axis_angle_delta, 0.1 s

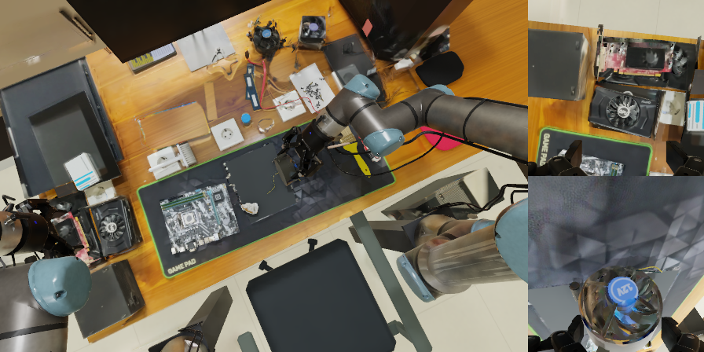R 391 -85 69, -21 70 -68, -96 -3 26, 81. L 436 459 237, 0 0 -100, 99 12 0, 88. Camera 269 46 895, 15 -7 -99, -42 -91 0

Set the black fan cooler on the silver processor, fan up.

right position: -0.1 0.0 0.5; rotation: -0.15 0.97 -0.20 0.1; gripper: 4.1
left position: 0.0 0.0 0.0
